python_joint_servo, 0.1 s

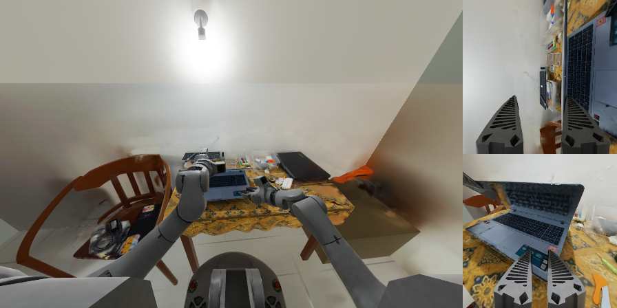R joints -75 -18 -12 -120 5 -52 21, 436 -60 48, 69 46 -55, 56 -83 1, 42. L joints 63 25 37 -132 99 47 -68, 472 153 239, 92 8 -39, -39 -3 -92, 120. Base. Camera -118 24 621, 87 -1 -50, -1 -100 0
right.servo_j([-1.310, -0.323, -0.209, -2.090, 0.094, -0.902, 0.368])
right.gripper.move(0.042)
left.servo_j([1.097, 0.431, 0.650, -2.296, 1.728, 0.820, -1.191])
left.gripper.move(0.120)
base.move(0.000, 0.000, 0.000)

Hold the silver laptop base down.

right.servo_j([-1.310, -0.326, -0.211, -2.082, 0.092, -0.920, 0.366])
right.gripper.move(0.041)
left.servo_j([1.031, 0.411, 0.626, -2.267, 1.709, 0.792, -1.229])
left.gripper.move(0.119)
base.move(0.000, 0.000, -0.001)
